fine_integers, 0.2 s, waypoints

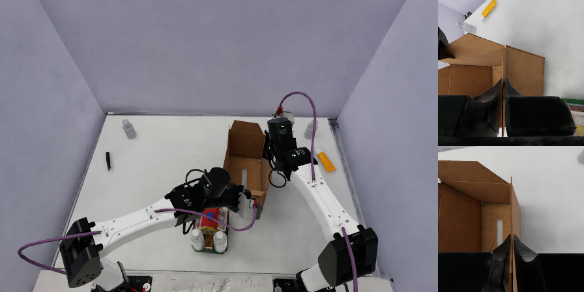R 418 -191 230, 77 2 -64, -7 -99 -12, 3. L 257 -112 219, 27 -85 -46, -78 9 -62, 3. Camera -86 -35 980, 56 2 -83, 2 -100 -1
41818,-19079,22985,-27734,1662,-12918,265,25662,-11231,21907,13003,-21172,14682,265

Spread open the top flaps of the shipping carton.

42659,-20625,22688,-25101,3705,-12165,0,25993,-11108,21751,13003,-21658,15650,0
